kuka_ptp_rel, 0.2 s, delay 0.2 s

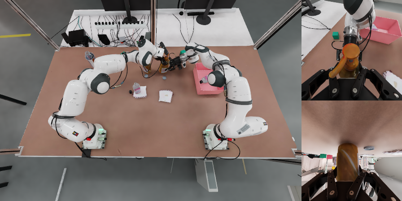R joints 8 68 10 -62 65 103 51, 643 -105 82, -30 90 -31, -95 -32 -3, 70. L joints -29 56 -22 -67 -3 152 35, 639 -109 178, 22 -57 -79, -93 -36 0, 68. Camera -96 14 1051, 36 1 -93, 0 -100 -1

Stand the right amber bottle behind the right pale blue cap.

R: PTP_REL {A1 -0.09, A2 0.07, A3 0.15, A4 -0.01, A5 -0.02, A6 0.05, A7 -0.07}
R: GRIP(88.3)
L: PTP_REL {A1 0.09, A2 0.05, A3 -0.12, A4 0.26, A5 0.17, A6 -0.78, A7 0.05}
L: GRIP(88.8)
